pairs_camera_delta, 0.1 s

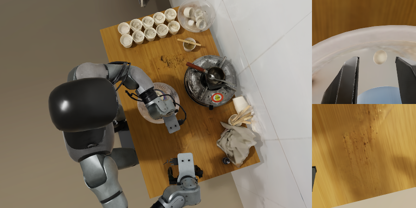R 98 233 859, -2 -17 99, 100 -5 1, 80. L 39 43 1032, 0 18 98, -92 39 -8, 28. Camera 1044, -1 -17 -99

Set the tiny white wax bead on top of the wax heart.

R: position x=+0 y=+0 z=+0 rotation rx=+0.0 ry=+0.1 rz=+0.0 grip=+1 | L: position x=-1 y=+0 z=+3 rotation rx=+0.3 ry=+0.0 rz=+0.5 grip=-1
